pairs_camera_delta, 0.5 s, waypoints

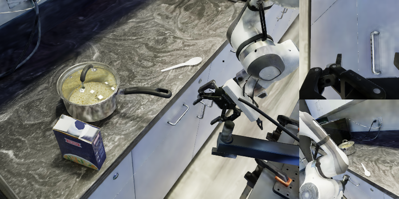R 176 47 999, -66 53 53, -67 -74 -9, 85. Camera 699, 0 -67 -75

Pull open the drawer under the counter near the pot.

position x=-14 y=+19 z=+36 rotation rx=+0.5 ry=-0.2 rz=+0.2 grip=+1
